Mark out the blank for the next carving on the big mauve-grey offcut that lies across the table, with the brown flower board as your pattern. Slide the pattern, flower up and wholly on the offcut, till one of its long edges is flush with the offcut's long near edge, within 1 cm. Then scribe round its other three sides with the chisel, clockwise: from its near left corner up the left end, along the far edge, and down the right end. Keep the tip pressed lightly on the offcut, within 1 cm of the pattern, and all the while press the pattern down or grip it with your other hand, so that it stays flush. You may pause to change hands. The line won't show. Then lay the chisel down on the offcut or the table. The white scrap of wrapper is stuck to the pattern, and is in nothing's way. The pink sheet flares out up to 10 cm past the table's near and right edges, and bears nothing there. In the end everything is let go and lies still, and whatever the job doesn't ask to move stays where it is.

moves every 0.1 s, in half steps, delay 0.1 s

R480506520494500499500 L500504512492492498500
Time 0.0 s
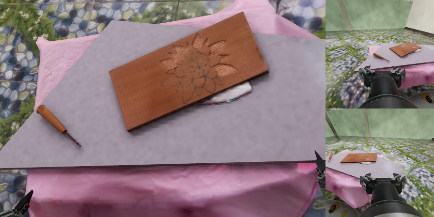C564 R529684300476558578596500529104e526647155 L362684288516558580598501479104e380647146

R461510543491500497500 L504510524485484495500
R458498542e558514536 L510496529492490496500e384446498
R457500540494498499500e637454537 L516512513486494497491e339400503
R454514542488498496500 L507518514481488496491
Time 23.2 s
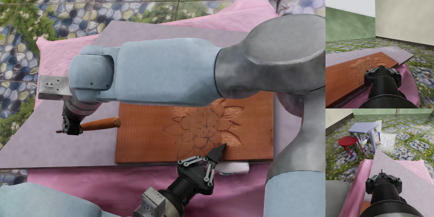C564 R380698319437578495492500600005e514617305 L476707308557541571578501437000e357635280

R511480495 L496508498
R508482497e510464508 L496508498
R506482498e506456508 L496508498
R508484502 L496508498
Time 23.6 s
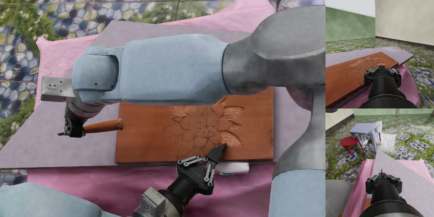C564 R383697318437578495492501600005e516614305 L476707308557541571578501437000e357635280

R509484499 L496508498
R506484498 L496508498
R503486501519478504496e496454508 L496508498
R498488504537458505496e486440512 L496508498
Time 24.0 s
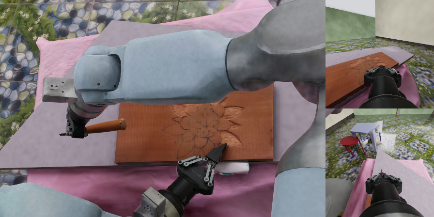C564 R384695317436577495486495599005e517608306 L476707308557541571578501437000e357635280

R502494506553440504496 L496508498
R497492502561428505496 L496508498
R499494503564424506496 L496508498
R498492504564424506496e489478502 L496508498
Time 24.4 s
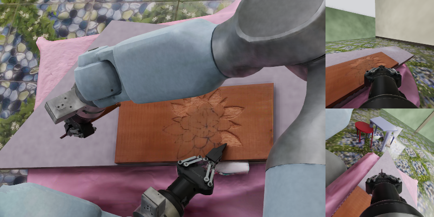C564 R384695317436577495443457570005e513598308 L476707308557541571578501437000e357635280

R501494504563424504496e496490501 L496508498
R496492505562426507496 L496508498
R497492507564426506496 L496508498
R498492504564426506496e494486502 L496508498
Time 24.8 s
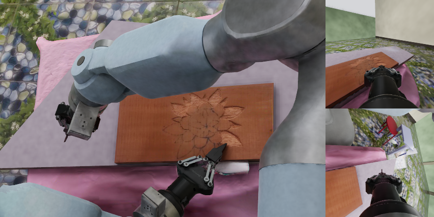C564 R385696318436577495423436504005e511594308 L476707308557541571578501437000e357635280

R497492502564424506496e502502499 L496508498
R496492498559426506496 L496508498
R496492498559426506496 L496508498
R497492499561424505496e497492499 L496508498
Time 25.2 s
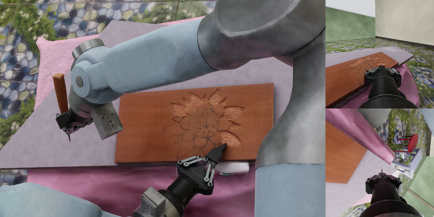C564 R385695318435576495444448436005e510592308 L476707308557541571578501437000e357635280

R498494501563424504496e500500500 L496508498
R494492502562426507496 L496508498
R497494502552438506496 L496508498
R498492501544448505496e496488501 L496508498
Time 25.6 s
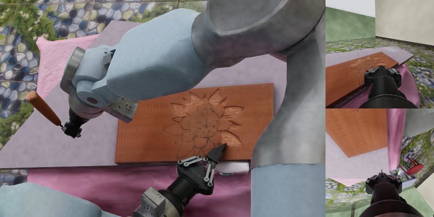C564 R384695318435576494490484402005e508589308 L476707308557541571578501437000e357635280

R498494501523472502496e504502499 L496508498
R494492499504494502496 L496508498
R495492503 L496508498
R495492503 L496508498
